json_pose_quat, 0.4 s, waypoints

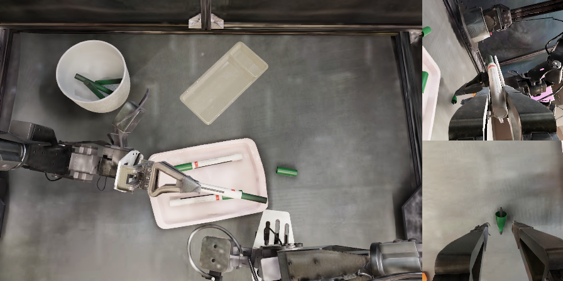R -44 -112 26, 0 1 -100, 99 -12 0, 23. L 67 16 126, -16 -99 3, -24 6 97, 13. Camera -3 -5 703, 25 -1 -97, 1 -100 1
{"right": {"position": [-0.044, -0.112, 0.026], "rotation": [0.005, -0.748, -0.663, -0.003], "gripper": 0.023}, "left": {"position": [0.067, 0.016, 0.126], "rotation": [0.715, 0.683, -0.144, 0.033], "gripper": 0.013}}

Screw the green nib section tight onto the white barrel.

{"right": {"position": [-0.043, -0.111, 0.010], "rotation": [0.004, -0.743, -0.669, -0.005]}, "left": {"rotation": [0.715, 0.683, -0.145, 0.032], "gripper": 0.000}}
